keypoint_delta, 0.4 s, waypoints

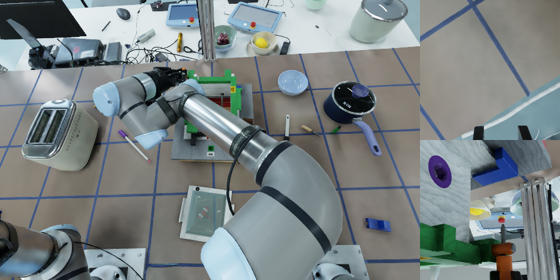R -129 531 509, 47 49 74, -85 0 53, 11. L -781 458 -268, 0 100 -1, 87 0 -49, 28. Camera 795, -5 91 41, 100 6 0

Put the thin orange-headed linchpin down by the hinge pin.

R498500501490502505509502494 L500500499496500502504500498
